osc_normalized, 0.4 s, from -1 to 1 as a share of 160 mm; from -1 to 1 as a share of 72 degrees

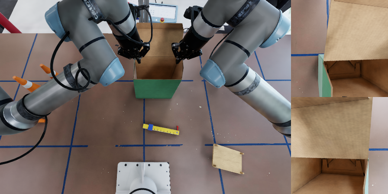R 535 -156 309, 1 25 -97, -2 -97 -25, 1. L 538 10 311, 0 -24 -97, -3 -97 24, 0. Camera 188 -8 796, 35 -1 -94, -2 -100 1

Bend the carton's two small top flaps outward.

[-0.003, -0.141, 0.058, 0.000, 0.000, 0.000, 1.00, 0.000, 0.142, 0.060, 0.000, 0.000, 0.000, 1.00]
